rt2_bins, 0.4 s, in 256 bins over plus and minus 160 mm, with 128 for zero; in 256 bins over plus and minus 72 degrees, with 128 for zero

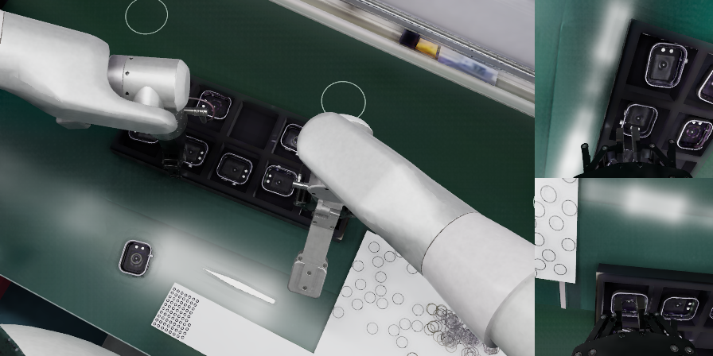R 395 -88 65, 1 -1 -100, -25 97 -1, 16. L 378 151 64, 1 1 -100, 92 40 1, 9. Camera 171 -111 953, 25 13 -96, 46 -89 0

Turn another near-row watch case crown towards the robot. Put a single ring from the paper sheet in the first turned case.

0 132 208 127 128 128 117 213 62 121 128 127 128 191 230
